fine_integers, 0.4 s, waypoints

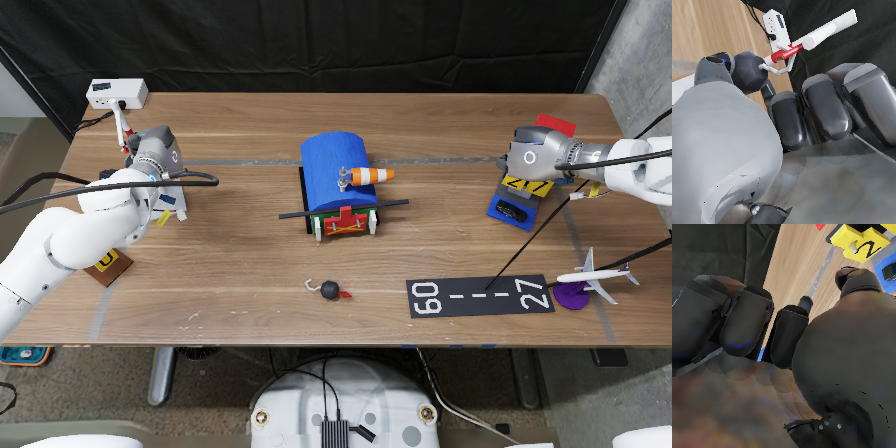R 564 -337 221, 75 -41 -52, -49 -87 -3, 32, tips -82 -142 224, -78 -182 224, -38 -138 130, -17 -140 127, 0 -150 119. L 585 414 207, 43 83 -34, 89 -46 -1, 33, tips -57 149 219, -58 194 221, -22 148 125, -2 150 121, 15 159 110. Camera 22 35 869, 53 -1 -85, -2 -100 0
56369,-33749,22108,24718,-6741,13938,3249,-8179,-14183,22352,-7832,-18237,22407,-3839,-13755,12973,-1688,-13974,12723,-29,-14955,11894,58515,41442,20692,-18644,-11249,-12970,3331,-5718,14939,21935,-5781,19440,22054,-2210,14849,12492,-179,15048,12127,1503,15869,11041

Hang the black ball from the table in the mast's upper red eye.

56374,-33769,22119,24723,-6746,13963,3504,-8133,-14272,22334,-7831,-18233,22406,-3839,-13756,12973,-1688,-13972,12725,-31,-14967,11885,58406,41489,20252,-18658,-11249,-12943,0,-5724,14924,21939,-5773,19421,22052,-2208,14844,12500,-179,15047,12130,1503,15870,11041
